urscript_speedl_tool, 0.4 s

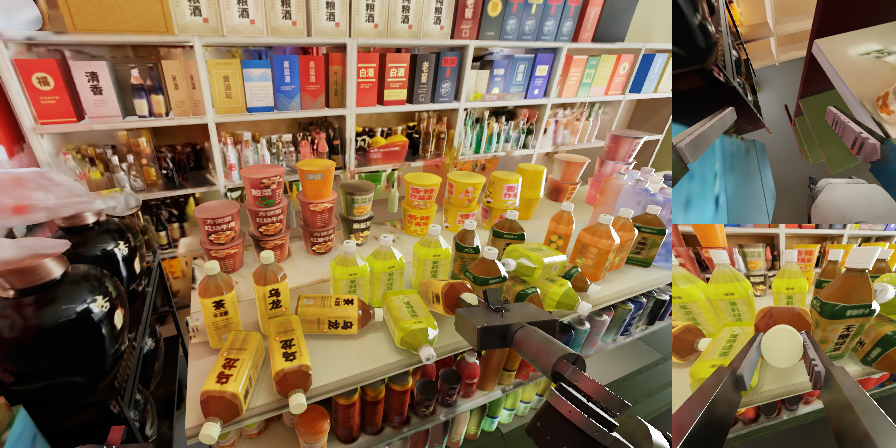R 281 452 526, -12 32 94, 99 0 13, 30. L -455 764 417, -5 68 73, 100 2 5, 78. Base. Camera 604, 0 46 89, 100 0 0

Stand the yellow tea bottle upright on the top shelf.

speedl(in_tool([0.157, 0.001, 0.066, 0.00, 0.00, 0.00]), a=5) # right
rq_move(255) # right
speedl(in_tool([0.000, 0.000, 0.000, 0.00, 0.00, 0.00]), a=5) # left
rq_move(1) # left
set_base([0.000, 0.000, 0.000])
